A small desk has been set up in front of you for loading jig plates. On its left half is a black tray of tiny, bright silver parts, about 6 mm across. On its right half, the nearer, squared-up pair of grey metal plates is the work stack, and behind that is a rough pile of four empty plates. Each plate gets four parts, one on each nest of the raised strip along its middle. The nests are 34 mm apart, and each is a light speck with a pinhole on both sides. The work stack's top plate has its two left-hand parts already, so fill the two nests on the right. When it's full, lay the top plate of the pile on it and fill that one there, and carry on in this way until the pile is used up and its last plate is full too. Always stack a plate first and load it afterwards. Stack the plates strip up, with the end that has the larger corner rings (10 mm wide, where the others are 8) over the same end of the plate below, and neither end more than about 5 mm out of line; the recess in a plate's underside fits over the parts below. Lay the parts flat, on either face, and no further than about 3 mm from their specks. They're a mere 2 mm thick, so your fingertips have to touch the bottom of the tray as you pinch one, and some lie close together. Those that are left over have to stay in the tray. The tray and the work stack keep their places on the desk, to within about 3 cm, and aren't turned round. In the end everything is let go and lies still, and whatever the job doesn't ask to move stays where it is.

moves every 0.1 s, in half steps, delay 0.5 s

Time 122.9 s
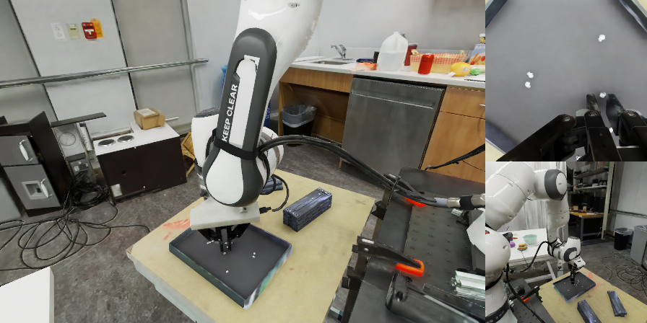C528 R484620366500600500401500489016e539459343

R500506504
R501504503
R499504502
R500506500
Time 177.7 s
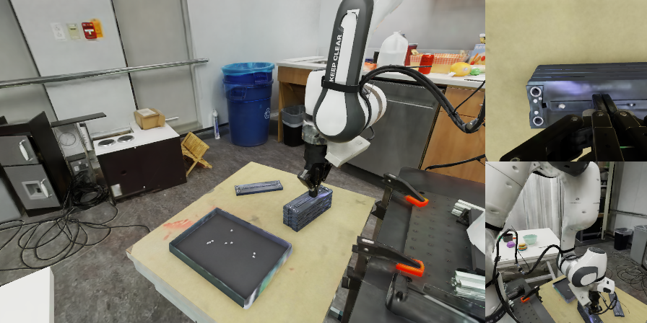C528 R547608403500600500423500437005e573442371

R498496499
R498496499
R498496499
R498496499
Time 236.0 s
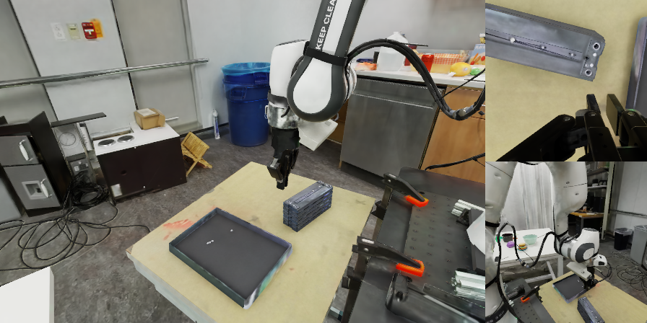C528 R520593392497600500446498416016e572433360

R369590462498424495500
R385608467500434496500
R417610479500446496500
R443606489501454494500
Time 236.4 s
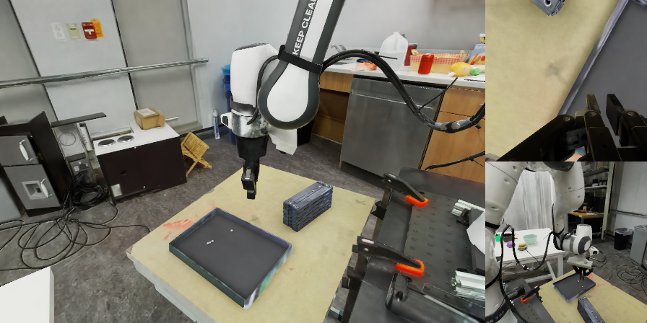C528 R499595383497600500488500401016e564438359

R462588499501468494500
R474568507503480495500
R482548509504488496500
R485534508504492496500
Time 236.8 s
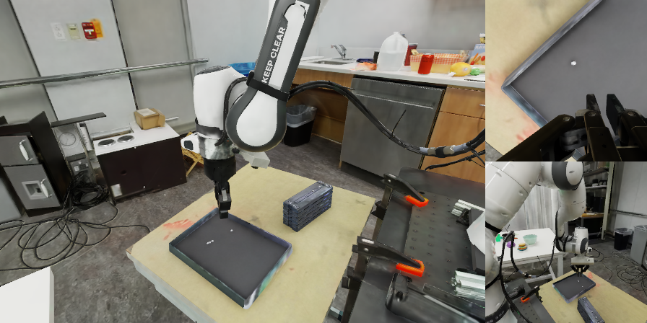C528 R482605376498600499525499403016e554450362

R487522507504494497500
R488514505504496497500
R488508505504496497500
R491506504505496498500
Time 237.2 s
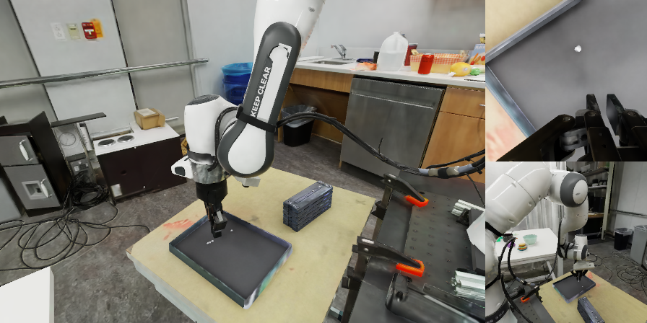C528 R477618374499600497539498408016e548462365

R491506504504496497500
R492506503504496497500
R493506501
R496506500
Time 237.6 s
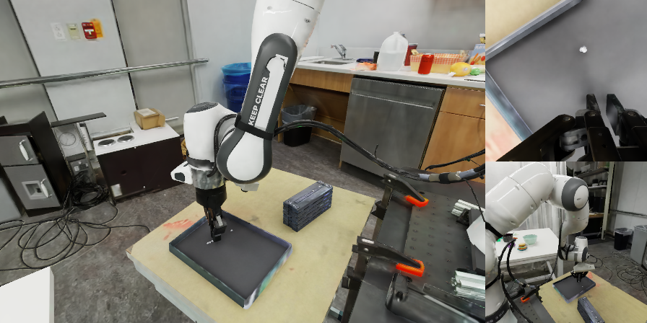C528 R477621375499600497540498408016e547465366

R500506500
R502506501
R504506502
R504506502
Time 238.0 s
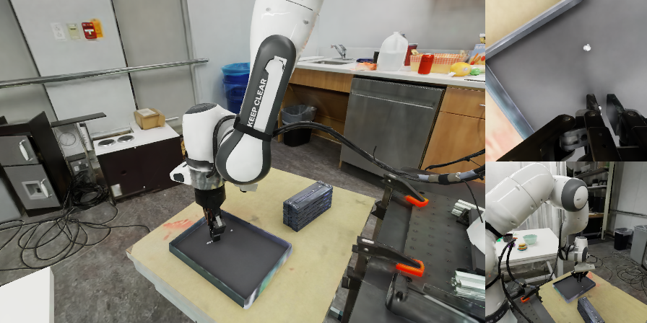C528 R476621375499600498541499409016e546466365

R504506502
R503504499
R503502499
R503502499
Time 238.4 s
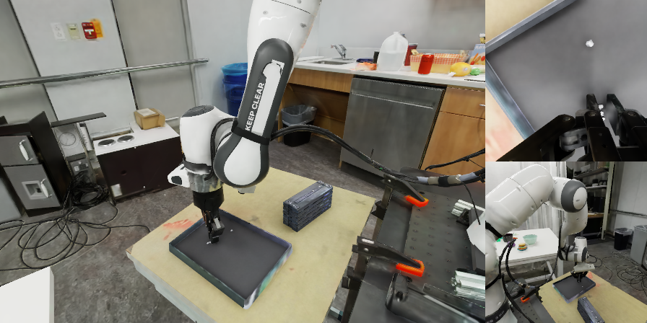C528 R475622375500600499542499409016e545467364

R503502499
R503502499
R504502497
R504502497
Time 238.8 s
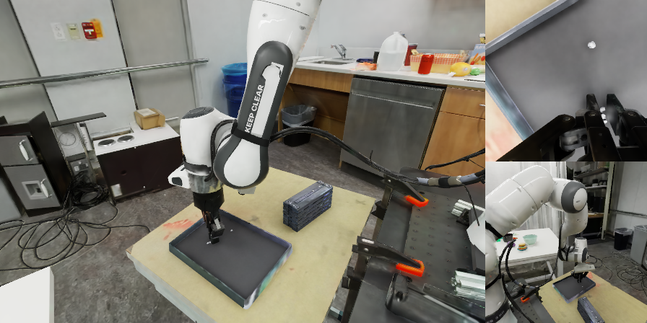C528 R475623375500600499542499409016e545467364

R504502497
R504502497
R504502497
R504502497
R504502497
R504502497
R504502497500502500484
R504502497500502500484
R504502497500502500487
R502502496
R502502496
R502502496
R502502496
R502502496
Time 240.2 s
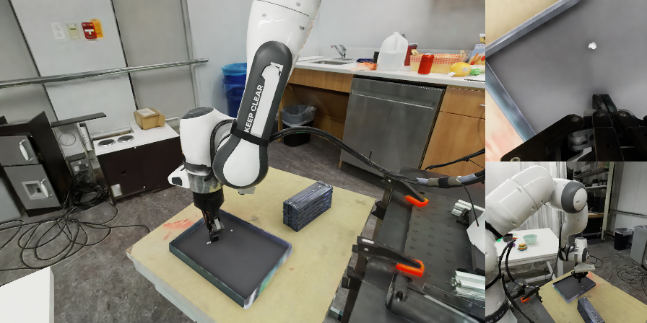C528 R475623376500600499542499409004e545467364

R502502496
R502502496
R502500496
R502500496
R502474496
R502448496
R521406504500510500496
R538366510500520500496
R580352524500536500496
R616354536502550501496
R651380542502566501496
R669402542502580501496
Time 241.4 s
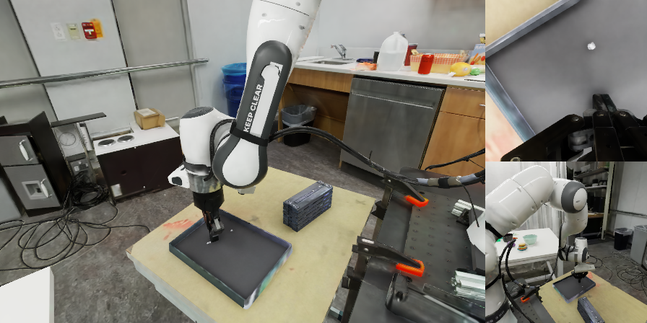C528 R475622376500600499541499409004e546466364

R672424541503594504496
R670438540504602504496
R666448538504604504496
R662454538504604504496
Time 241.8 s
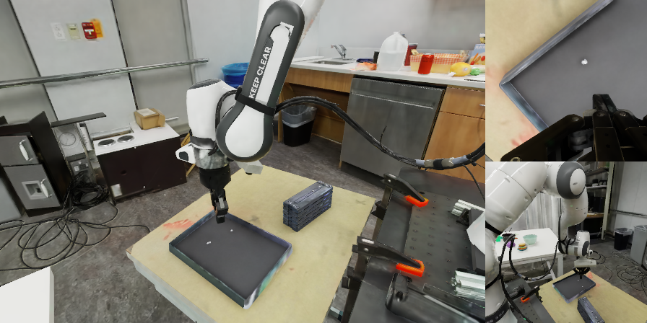C528 R483608380501600498525498403004e553454363

R655460539506594505496
R648466540506584505496
R622478534505570507496
R598490527505558507496
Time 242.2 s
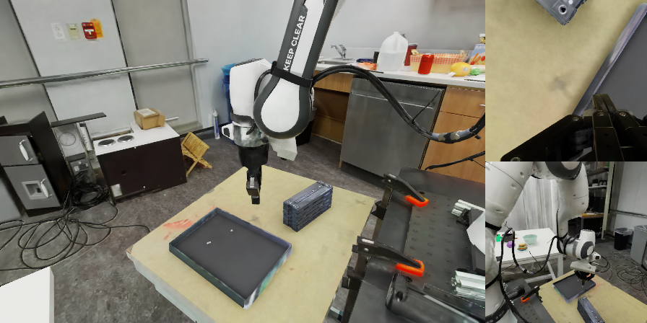C528 R507601388503600498480498402004e563441362

R561500517505540507496
R533510510506524505496
R510512503505514507496
R497516501504508506496
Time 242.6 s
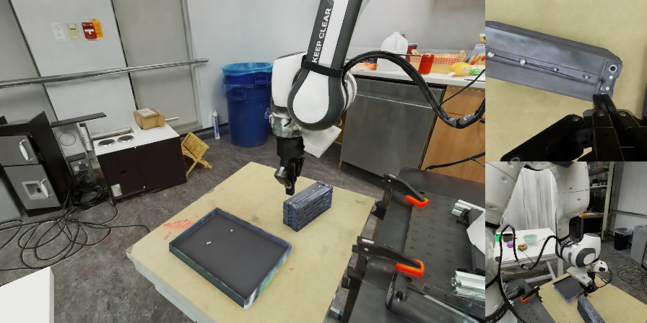C528 R531600395503600497439500421004e570436362

R493510501504506506496
R491504504504506504496
R489498508504506504496
R488494510504504504496
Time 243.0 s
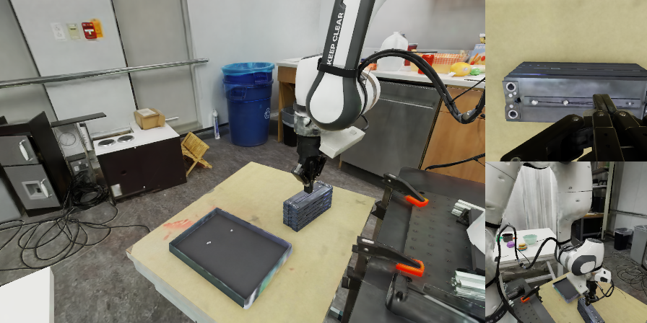C528 R542602398502600498425500434004e574436364

R488494510506504505496
R488494510506504505496
R490498506504502504496
R495500502
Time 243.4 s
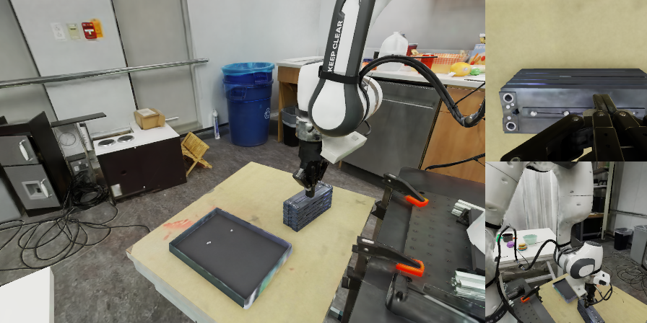C528 R543604396502600497424500435004e572437366

R498502499
R499504497
R499504497
R501506498
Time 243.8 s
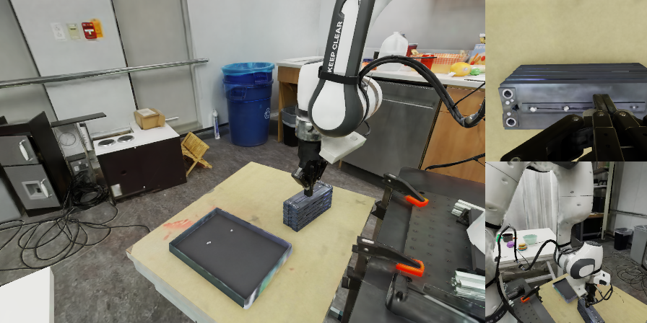C528 R542604398500600499423500436004e572438366

R500504500
hold
hold
hold
